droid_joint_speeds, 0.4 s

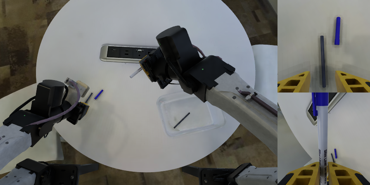R joints 37 95 74 -28 -10 87, 337 -15 174, 40 53 -74, -57 -49 -66, 8. L joints -17 68 26 -18 6 11, 250 218 42, 46 -24 -86, -49 -87 -2, 30. Camera 71 -8 725, 31 2 -95, 3 -100 -1

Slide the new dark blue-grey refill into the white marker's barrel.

[0.00, 0.00, 0.00, 0.00, 0.00, 0.00, 1.00, 0.00, 0.11, -0.04, 0.15, 0.01, 0.01, 0.68]
